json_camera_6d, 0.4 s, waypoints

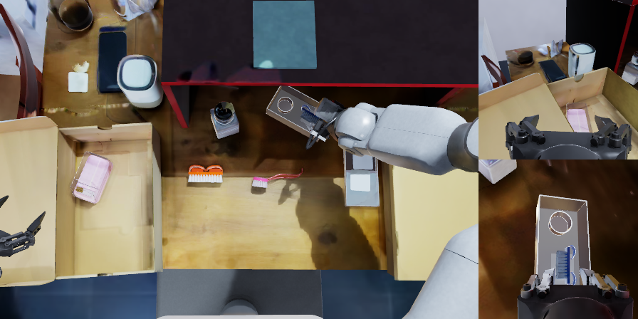R 199 -111 1252, -15 -16 98, 48 -87 -7, 42. L -450 97 1021, 32 -61 73, 93 36 -10, 89. Camera 1235, 0 -21 -98
{"right": {"position": [0.199, -0.111, 1.252], "rotation": [-0.863, -0.462, -0.204, 0.484, -0.872, -0.071], "gripper": 0.042}, "left": {"position": [-0.450, 0.097, 1.021], "rotation": [0.203, -0.707, -0.677, 0.925, 0.365, -0.104], "gripper": 0.089}}

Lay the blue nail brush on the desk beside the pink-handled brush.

{"right": {"position": [0.194, -0.114, 1.269], "rotation": [-0.862, -0.464, -0.206, 0.485, -0.872, -0.066], "gripper": 0.041}, "left": {"position": [-0.450, 0.097, 1.021], "rotation": [0.203, -0.707, -0.677, 0.925, 0.365, -0.104], "gripper": 0.089}}
